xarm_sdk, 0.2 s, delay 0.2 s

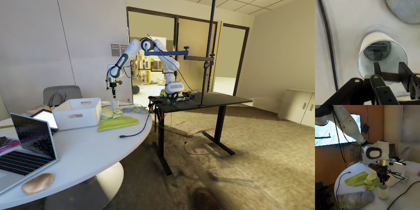R 620 -137 150, -1 1 -100, 0 100 1, 29. Camera 519 1218 445, -28 -91 -30, -96 29 0
arm.set_servo_cartesian([620.1, -137.3, 150.4, 179.7, -0.8, 179.9])
arm.set_gripper_position(282)

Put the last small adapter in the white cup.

arm.set_servo_cartesian([623.4, -138.5, 94.6, 180.3, -0.1, 179.9])
arm.set_gripper_position(2)
